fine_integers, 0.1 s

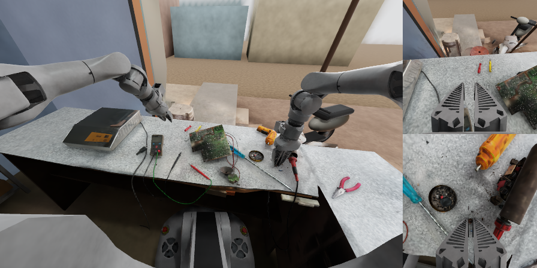R 283 -356 17, 0 0 -100, 9 -100 0, 12. L 485 214 149, 56 -15 -82, -26 -97 0, 31. Base. Camera -232 25 573, 81 0 -59, 0 -100 1
28261,-35627,1718,-31379,-1346,-25,1174,48470,21396,14938,28949,-3812,9221,3112,0,0,0

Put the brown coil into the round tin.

28304,-35585,2125,-31379,-1342,-21,714,48472,21398,14932,28965,-3828,9224,3248,11,-18,-5
